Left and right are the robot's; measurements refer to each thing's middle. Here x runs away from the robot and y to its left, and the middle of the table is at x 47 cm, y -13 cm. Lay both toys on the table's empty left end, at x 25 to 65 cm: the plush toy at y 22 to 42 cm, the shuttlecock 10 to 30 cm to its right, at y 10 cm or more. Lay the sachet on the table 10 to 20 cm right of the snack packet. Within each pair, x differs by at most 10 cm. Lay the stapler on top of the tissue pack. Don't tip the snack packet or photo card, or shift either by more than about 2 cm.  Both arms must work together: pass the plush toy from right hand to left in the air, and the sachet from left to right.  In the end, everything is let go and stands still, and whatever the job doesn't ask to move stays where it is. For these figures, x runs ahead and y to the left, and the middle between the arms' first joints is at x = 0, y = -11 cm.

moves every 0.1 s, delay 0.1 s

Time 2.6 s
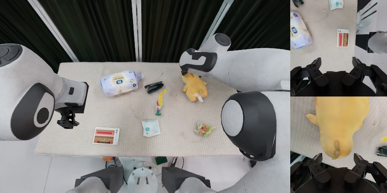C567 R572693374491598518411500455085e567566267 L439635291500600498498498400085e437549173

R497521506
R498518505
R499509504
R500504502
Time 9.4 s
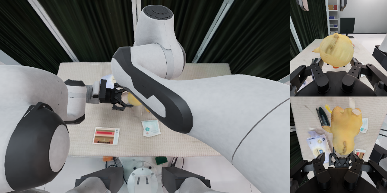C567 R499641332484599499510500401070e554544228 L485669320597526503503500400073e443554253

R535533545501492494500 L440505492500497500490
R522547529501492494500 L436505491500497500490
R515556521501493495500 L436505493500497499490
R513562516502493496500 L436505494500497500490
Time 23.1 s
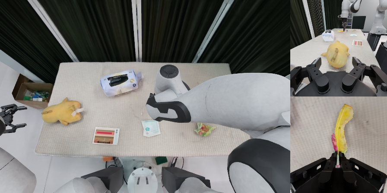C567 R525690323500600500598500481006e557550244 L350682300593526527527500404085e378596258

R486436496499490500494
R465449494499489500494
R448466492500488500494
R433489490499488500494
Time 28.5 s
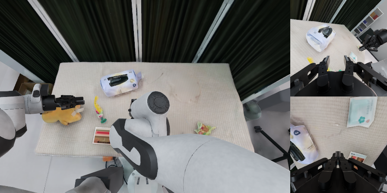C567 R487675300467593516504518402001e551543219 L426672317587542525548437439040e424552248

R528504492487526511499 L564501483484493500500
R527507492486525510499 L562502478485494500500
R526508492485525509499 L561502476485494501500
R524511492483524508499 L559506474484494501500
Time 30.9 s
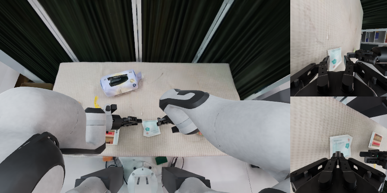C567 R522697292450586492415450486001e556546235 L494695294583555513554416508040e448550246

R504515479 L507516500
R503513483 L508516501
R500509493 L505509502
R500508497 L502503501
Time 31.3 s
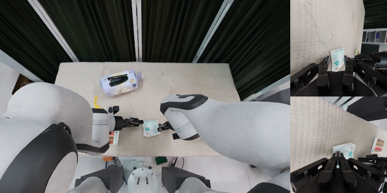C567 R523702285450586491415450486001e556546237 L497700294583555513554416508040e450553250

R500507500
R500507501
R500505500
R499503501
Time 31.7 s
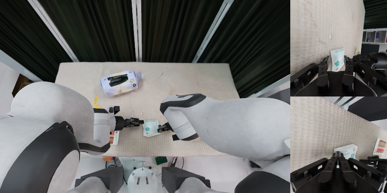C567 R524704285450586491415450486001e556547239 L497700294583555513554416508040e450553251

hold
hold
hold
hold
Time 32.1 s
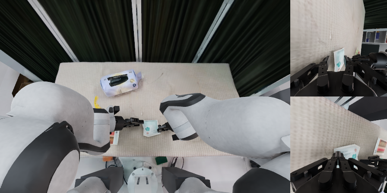C567 R523704285450586492415450486001e555548240 L496700294583555513554416508040e450553251

L506500500
L512500501
L516501502500499500500
L515502502
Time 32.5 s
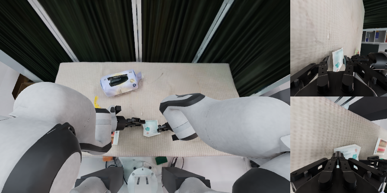C567 R523704285450586492415450486001e555548240 L500700295583554513554416508040e452553250

L513502502
L513501502500498500500
R501499499 L508501501500498500460
R500499499 L503501500500500501460
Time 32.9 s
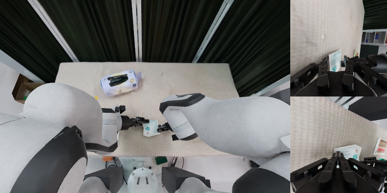C567 R523704285451587492415450486001e555548240 L505700295583554514554416509039e453554251

R500499499 L499500501500500501463
L499499501500500500472
L500499500500500500481
L500499499500500500490
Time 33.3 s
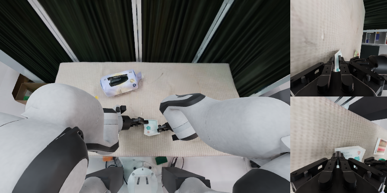C567 R523704285451587492415450486001e555547240 L505700295583554514554416509008e454554250

L499501499500500500492
L499501499500500500492
R511491501 L500490500500500500493
R522483503 L500480500
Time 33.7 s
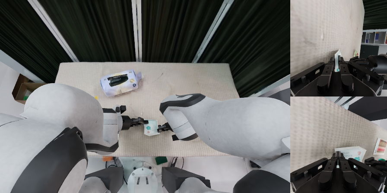C567 R524704285451587492415450486001e556547239 L505700295583555514554416509008e453553249

R536472508499500505540 L508470501501500498493
R540468509499500510540 L515469501501500495493
R548466512497500520540 L532472502501500489493
R552464515496499527534 L543471505502499485493
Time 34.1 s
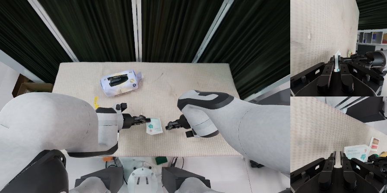C567 R539692287439579490422438487021e565545234 L511687296586548515548412508008e451549242

R556462517495499531526 L551470507503499483493
R556465518495498529517 L551471508504499483493
R550464517495498529509 L551470509504499483493
R552462518495498529500 L549471508503498483493
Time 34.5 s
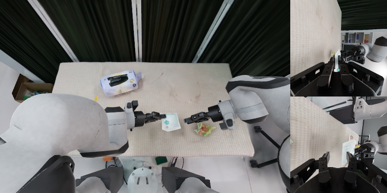C567 R561676294412544484457410494047e579552245 L532675299595525517525403504008e455550243

R554463515496499529500 L548471507503498484493
R554465514496499528500 L546473507503499484493
R539474512497498521500 L533480507502499488493
R529481510499498515500 L524485506502499492493
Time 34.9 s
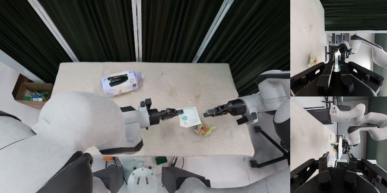C567 R581662299402505482495400500047e594565258 L550664301598503519503400501008e459553246

R512491506500499506500 L510493503501499497493
R505495502 L504496501
R501498501
R501498501 L499498502
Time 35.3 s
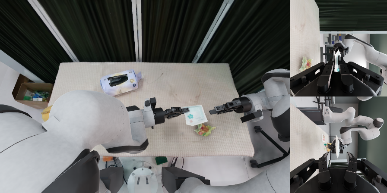C567 R584660300402499480501400501047e598571261 L553663302598501520501400501008e460554247

L500498501
hold
hold
hold
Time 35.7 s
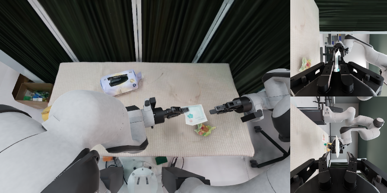C567 R584660301402500481500400500047e598570260 L553662302598501520501400500008e460554247

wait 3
R488500498
R476500496
R467501494
R468501494
R475500494
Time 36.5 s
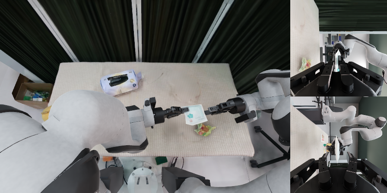C567 R575660299402500480500400501047e595567259 L553662302598501520501400500008e460554247

R480500495
R490500498500500500460
R497501499500500500460
R501501500500500500460
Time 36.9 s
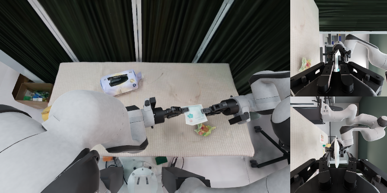C567 R568660298402500481500400501039e592564258 L553662302598501520501400500008e460554247

R501501500500500500465
R500501500500500500474
R500500500500500500483
R500498499500500501491 L500502499
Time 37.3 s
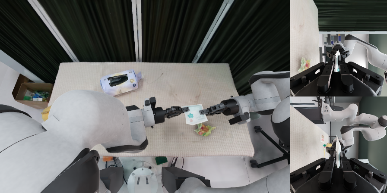C567 R568661298402501481499400501008e592564258 L553662302598500520500400500007e460554247

R500496499500500501492 L500502499
R500497499500500501493 L500502499
R499497500 L499503499
R499497500 L499503500
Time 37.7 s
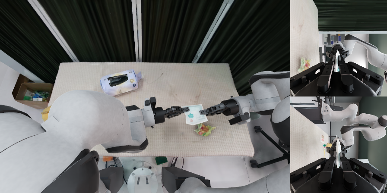C567 R568660298402500481500400501007e592564258 L553661302598500520500400500007e460554247

R499498500 L499503500
R500498500 L500503500
L500504499
L500504499
L499504499500500501535
L499504500500500501535
L486503497500500501534
R500502500 L474502495500500500525
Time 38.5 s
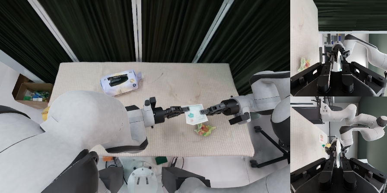C567 R568659297402499481501400501007e592564258 L552662302598501520501400500026e459553246

R513505502 L460496493500500500540
R526505503500501498493 L458488493500500499540
R543508497500502494493 L466472495500500499540
R550510492500503491493 L472462496500500499533
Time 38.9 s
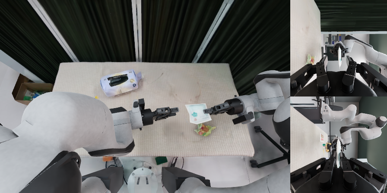C567 R577659298402502483498400500007e595565257 L536659299598501520501400500061e453549241

R556511487501504489493 L479464497500500499524
R558511485501505488493 L482472498500500499516
R559513484500505487493 L491488498500500499507
R559513485500505488493 L497495499
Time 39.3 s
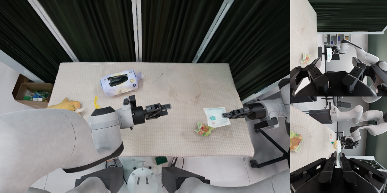C567 R601662293402518491482402500007e600566253 L529648299598501520501400500085e446544230

R559514486500504488493
R560517486500504487493 L500498500
R551532487500505486493 L500498501
R541545490501506485493 L500498501
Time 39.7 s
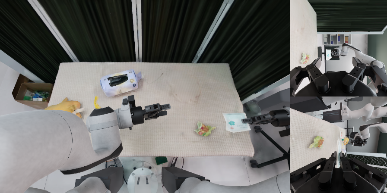C567 R625668287406535500465406502007e606568252 L529647298598500520501400500085e446544229

R521557495500505487493
R509557499500504489493
R503542500500502493493
R503531500500501495493
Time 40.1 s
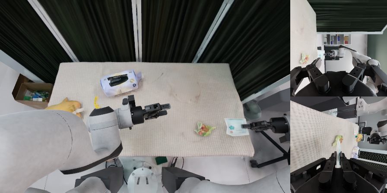C567 R630686286412547505453412504007e609572253 L529647298598500520500400500085e446544229

R504521500
R503521500
R502515500
R503509500
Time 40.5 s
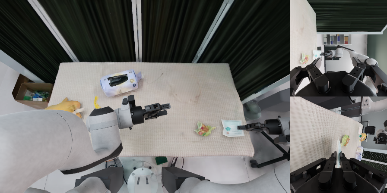C567 R630695286413549506451413504007e610575255 L529647298598500520500400500085e446544229

R503503500
R502503499
R501504499
R501504499
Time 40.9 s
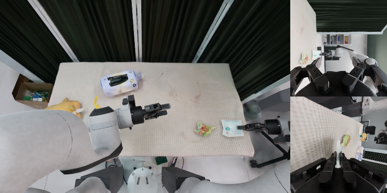C567 R631695286413549506451413504007e610576255 L529647298598500520500400500085e446544229

R500502499
hold
hold
hold
R500500500500500500537
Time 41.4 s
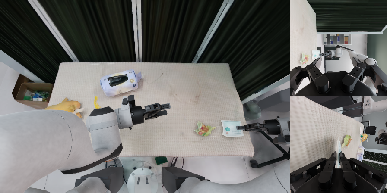C567 R631695286414550506450413504007e611576255 L529647298598500520500400500085e446544229

R500499500500500500537
R500499500500500500536
R500499500500500500527
R504502500500500496519
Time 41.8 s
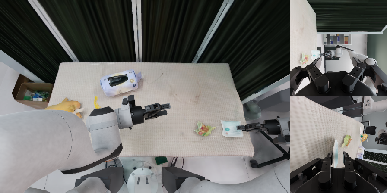C567 R631695286414550506450413504030e610575255 L529647298598500520500400500085e446544229

R508504499500500492510
R512507499499500486500
R513508498498500484500
R518508498498500486500
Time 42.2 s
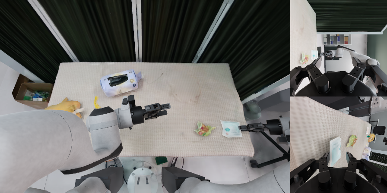C567 R635697286421562505439421504045e608572255 L529647298598500520500400500085e446544229

R520505498499500490500
R525494497500501496500
R526484497
R521466498
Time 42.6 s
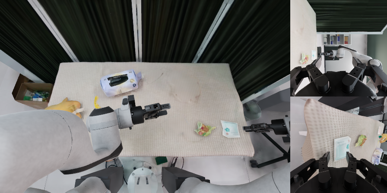C567 R644697285430571505429429505045e605569254 L529647298598500520500400500085e446544229

R516456499
R507457501499499500540
R506467500499500499540
R503489499499500500537
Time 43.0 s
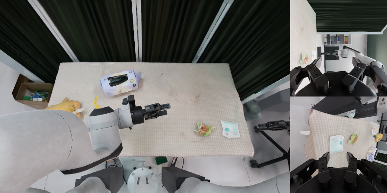C567 R650681285430571505429429505052e605565249 L529647298598500520500400500085e446544229

R500499500500500501529
R499502501500500501520
R501501502500500500512
R501499502
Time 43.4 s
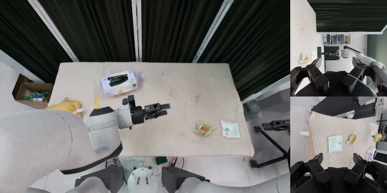C567 R650679284429571505430429505085e604565249 L529647298598500520500400500085e446544229

hold
hold
hold
hold
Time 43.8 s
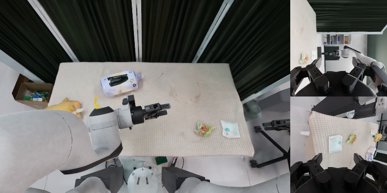C567 R650679285429571505430429505085e604565249 L529647298598500520500400500085e446544229

hold
hold
hold
hold
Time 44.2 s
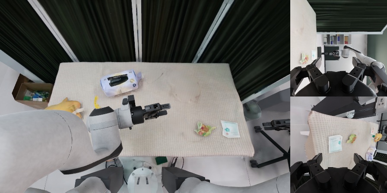C567 R650679285429571505430429505085e604565249 L529647298598500520500400500085e446544229

hold
hold
hold
hold
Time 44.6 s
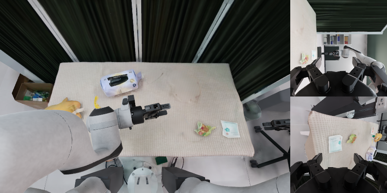C567 R650679285429571505430429505085e604565249 L529647298598500520500400500085e446544229

done
